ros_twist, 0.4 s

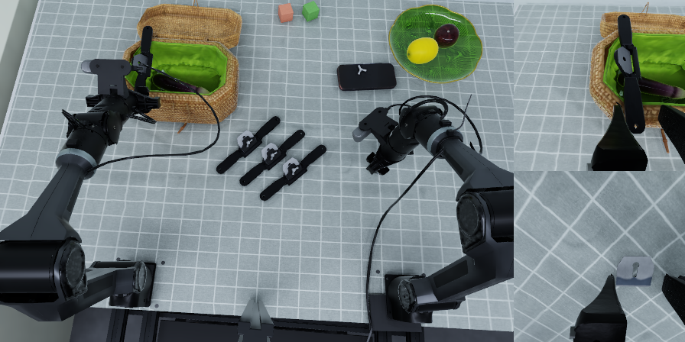R 306 -259 30, 0 0 -100, 69 -72 0, 55. L 391 321 155, 71 3 -70, 3 -100 -1, 44. Camera -4 32 878, 30 1 -95, 5 -100 0

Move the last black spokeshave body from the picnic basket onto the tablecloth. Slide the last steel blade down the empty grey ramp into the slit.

right_twist: {linear: {x: 0.000, y: -0.001, z: -0.031}, angular: {x: 0.00, y: 0.00, z: 0.00}}
right_gripper: {position: 0.054}
left_twist: {linear: {x: 0.002, y: 0.003, z: -0.021}, angular: {x: 0.00, y: 0.00, z: 0.00}}
left_gripper: {position: 0.043}
